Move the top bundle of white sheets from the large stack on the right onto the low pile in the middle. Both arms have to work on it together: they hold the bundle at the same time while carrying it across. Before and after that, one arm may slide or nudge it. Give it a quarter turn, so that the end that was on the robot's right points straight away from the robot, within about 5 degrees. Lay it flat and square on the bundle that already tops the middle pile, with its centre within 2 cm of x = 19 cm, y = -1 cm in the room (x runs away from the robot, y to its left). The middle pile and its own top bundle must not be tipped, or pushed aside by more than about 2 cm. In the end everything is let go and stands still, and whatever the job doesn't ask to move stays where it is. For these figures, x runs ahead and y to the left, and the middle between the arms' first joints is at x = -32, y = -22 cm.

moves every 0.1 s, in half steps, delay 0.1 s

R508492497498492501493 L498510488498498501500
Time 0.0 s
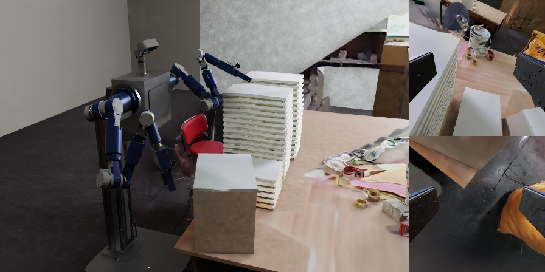C520 R465689607527596490531482407087e416674591 L563610774586541469479474406087e514640768

R518484498498488501493 L496518476496494501500
R532474495496478499482 L494534460493492505500
R544466493496468499483e512440449 L491546446491490505500e430564459
R555458489494460502472e513426442 L486562431486492507500e409582458
R564454483490454501476 L484574419480494509500
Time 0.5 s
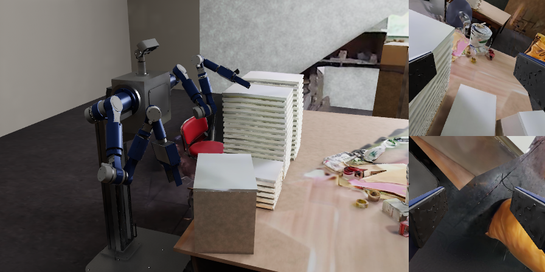C520 R472682605527596492552479418059e420665585 L561618764586542472486468406087e503652763

R570456483490452501470 L481582418476500511500
R570458483492452501476 L479584418472504510500
R573460484492454501475 L478586421468508511500
R575464484490454501481 L477586423464512513500
R577468485492454501491 L473588425460516512489
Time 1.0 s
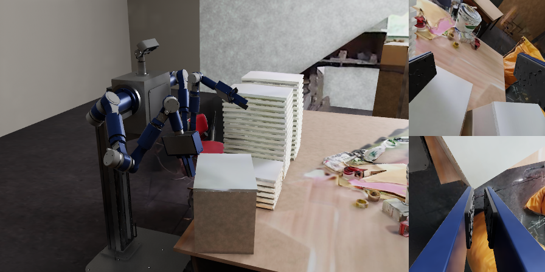C520 R490671599526596495585475453007e428648579 L556640741581542459487444418087e475676764

R577470485492454501500 L472588427458520513489
R567474486492460501500 L464588430457520516487
R560480489494466502500 L460586431455520516490
R545486495496474501500 L456586435453520517487
R532490499497484499500 L450584437454520519489
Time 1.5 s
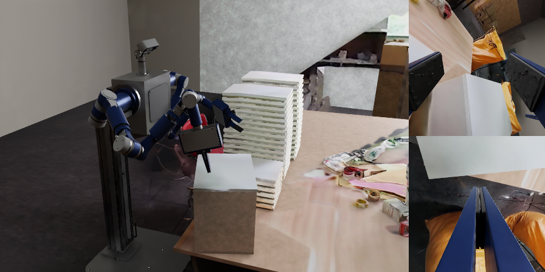C520 R506664595525597498596475491000e437636580 L547663720565527429483414452066e445690782

R518496502499492498500 L447580442456518520488
R508500504 L447574447458518519490
R506502504 L452564456464516517493
R504502505 L460552465469512515500
R504502505 L472536476479508512500
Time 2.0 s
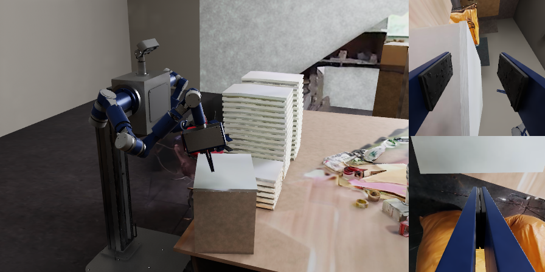C520 R509663594525597499597475497000e438634580 L533683705549506413496401491049e433695806

R506500504 L481522483486506507500
R503500503 L491508493491504503500
hold
L502494499e495500493
L502494499e495500491
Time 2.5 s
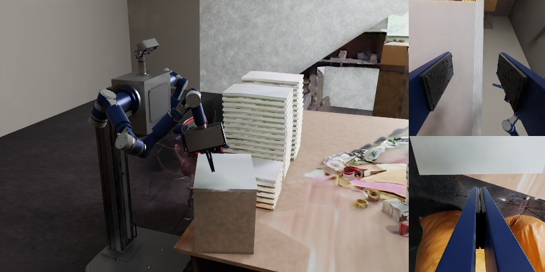C520 R509663595525597499597475497000e439634580 L529690702545501411501400499048e437696816

L503494501
L502498499
hold
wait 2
R508516497 L502500499
R518530496 L504500499
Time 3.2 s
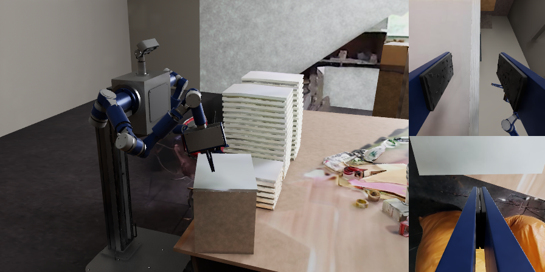C520 R510664594525597499597475497000e439635581 L529688702545500411501400500048e437696815

R525548493 L503498497
R531560491499500498500
R533564490 L504500499
R535564490501500497500 L504502499
R530556500 L503500497
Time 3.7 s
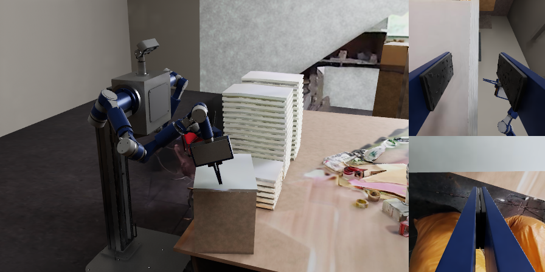C520 R518678592527596499596473497000e438641583 L529688701545500411501400500048e437696814

R524546508 L503500497
R513526519 L504500499
R502506525 L504500499
R507500525
R512500528
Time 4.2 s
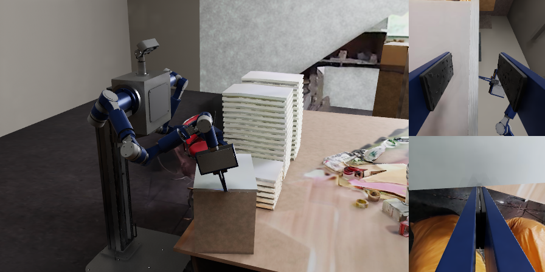C520 R522686595527596499596473497000e440645586 L530688701545500411500400500048e438696814

R519500536
R525500540
R527500541
R527500541
R527498541
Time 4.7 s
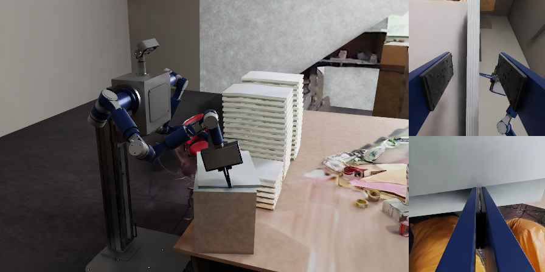C520 R528686604527596499596473497000e446644592 L530688701545500411500400500048e438696814

R527498541
R527500541
R527500541
R526498537
R522498532
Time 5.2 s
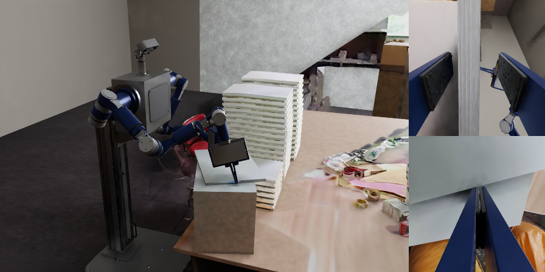C520 R535686614527596499596473497000e452643599 L530688701545500411500400500048e438696814

R511500517
R502500506
hold
hold
R497484499499498498500
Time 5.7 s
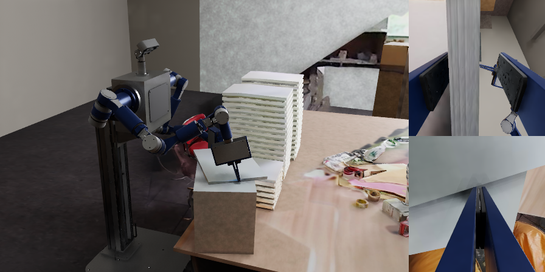C520 R538686617527596499596473497000e454642602 L530688701545500411500400500048e438696814

R494470494
R480452505500494494514
R469436520500488487507
R456444550501480480510
R447456578501476474511
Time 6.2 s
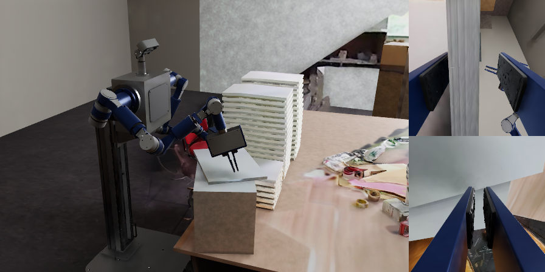C520 R533674623535594502593465505012e452642599 L530688701545500411500400500048e438696814

R443472590503474473518
R445482596504474475515
R448490597506474475518
R449492601508472474515
R447496600508474476500
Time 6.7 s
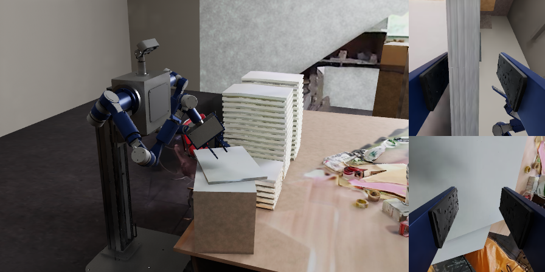C520 R518668649555582517578443525046e444654596 L530688701545500411500400500048e438696814

R444498599508474476500
R441500597510474475500
R441504597513472476500
R438510594513472478500
R435512591515474478500
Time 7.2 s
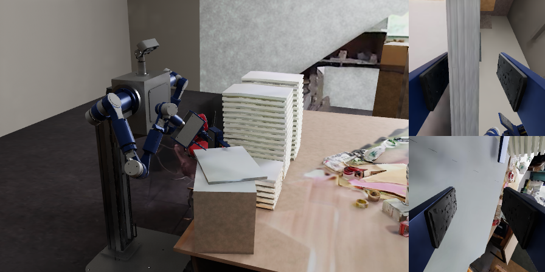C520 R502667676565564541554423534048e432668598 L530688701545500411500400500048e438696814

R430520589516474479500
R429528585517472481500
R432538577522482477500
R434546570525492476500
R457548541522508477500
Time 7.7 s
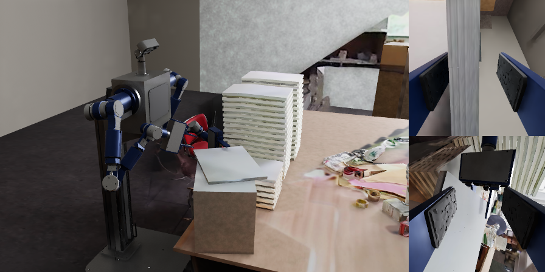C520 R484673699565539565527408528048e401683602 L530688701545500411500400500048e438696814

R480548516520524480500
R496540501517528481500
R509534495512526485500e403498562
R524526496510524486500
R533522499510522486500
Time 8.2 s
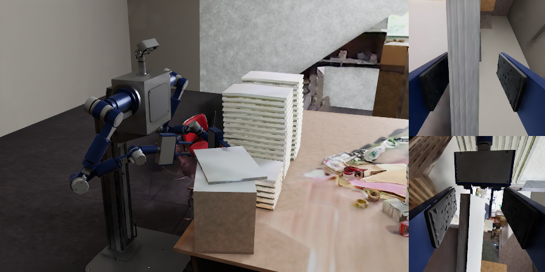C520 R482684703583516554513401509048e365687615 L530688701545500411500400500048e438696814

R542514500508518487500
R546510503506516487500
R546504505505512490500
R546502505504508492500
R539500503502506493500
